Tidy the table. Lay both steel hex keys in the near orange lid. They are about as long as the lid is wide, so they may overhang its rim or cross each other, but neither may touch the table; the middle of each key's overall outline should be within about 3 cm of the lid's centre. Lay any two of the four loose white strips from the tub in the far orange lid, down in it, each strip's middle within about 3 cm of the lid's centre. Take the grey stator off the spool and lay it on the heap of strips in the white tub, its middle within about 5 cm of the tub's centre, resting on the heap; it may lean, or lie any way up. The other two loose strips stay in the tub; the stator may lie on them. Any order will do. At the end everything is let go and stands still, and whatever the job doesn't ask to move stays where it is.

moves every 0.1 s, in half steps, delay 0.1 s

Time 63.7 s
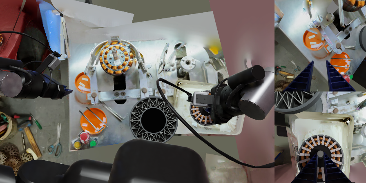C577 R558718284470596502508500600016e616655233 L437735304547586518579468447033e381632247

hold
R500506500
R500512500501500498490
R500512500
R497512497
R498514499
R498512499
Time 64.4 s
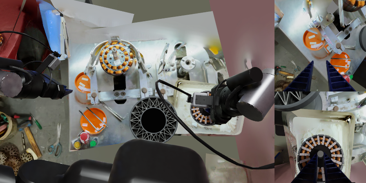C577 R559720284472596503509499600016e616655233 L437735304547586518579468447033e381632247

R496510499
R496508499
R498510499
R498512499
R498514499
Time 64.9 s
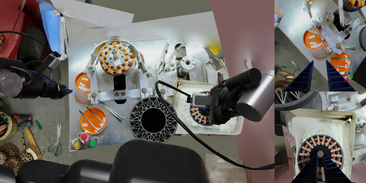C577 R558722284472596503508499600016e616656232 L437735304547586518579468447033e381632247

R500516498
R503516495
R500500500500500500490
hold
hold
